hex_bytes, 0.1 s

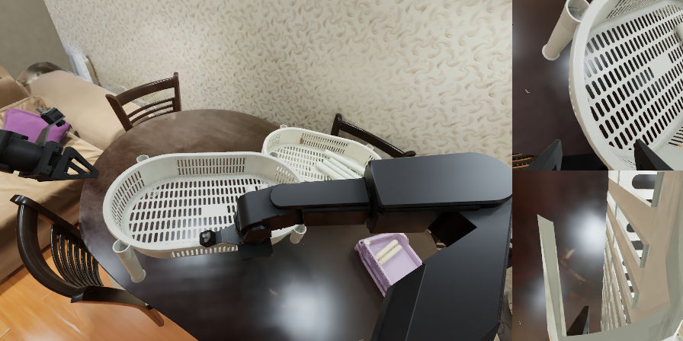R 60 519 253, 8 99 12, -19 -10 98, 12. L -314 420 348, 59 73 34, 80 -51 -31, 49. Camera 776, 10 71 69, 99 -14 0

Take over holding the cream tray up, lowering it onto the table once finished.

81F7FC8207FC7FC809FFF7F280E7FA88578D76F802
